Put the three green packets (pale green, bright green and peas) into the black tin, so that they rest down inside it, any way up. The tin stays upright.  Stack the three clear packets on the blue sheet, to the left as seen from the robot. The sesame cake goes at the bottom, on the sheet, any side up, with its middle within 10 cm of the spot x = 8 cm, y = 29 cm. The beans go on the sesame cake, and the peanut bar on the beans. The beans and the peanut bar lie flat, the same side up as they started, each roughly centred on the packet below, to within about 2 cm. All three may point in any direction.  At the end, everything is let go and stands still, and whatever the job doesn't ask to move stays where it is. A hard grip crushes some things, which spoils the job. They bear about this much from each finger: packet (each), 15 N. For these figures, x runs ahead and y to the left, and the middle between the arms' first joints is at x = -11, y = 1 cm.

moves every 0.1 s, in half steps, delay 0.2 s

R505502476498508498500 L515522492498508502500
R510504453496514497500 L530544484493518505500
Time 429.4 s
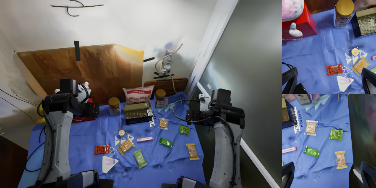C547 R571637335502588547600500494098 L435633343503587549600499495098

R520506410497528494500 L554576471491532509500
R531504379502540488500 L568590463492542513500
R536502366508548485500 L577604454492550513495
R538504366511550481500 L577608454490552513495
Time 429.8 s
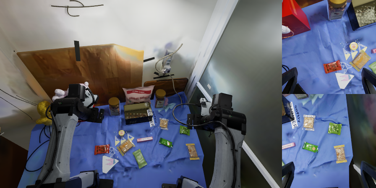C547 R572638327506590544599499488098 L442644340507590542599500484098

R530508401501538490500 L577612454490552511495
R521510432490526497500 L579614454491554509500
R514508470490514501500 L579614454493554507495
R510504489494506499500 L579612454493554505500
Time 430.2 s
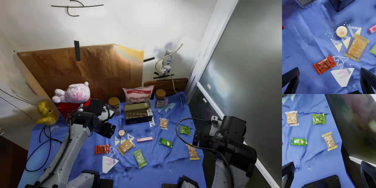C547 R576638306523587545594493466098 L456664332513594532590502456092

R507498495 L577610454494552503500
R507496495 L577610456494552503500
R505496495 L554594471494536503500
R505496497 L534578484494522501500
